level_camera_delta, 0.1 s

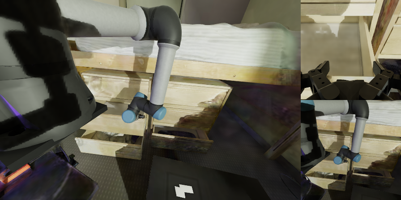R -81 524 654, 6 61 79, 100 0 -8, 85. Camera -172, 3 48 88, 100 -7 0

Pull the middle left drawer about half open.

R500495496499500500500
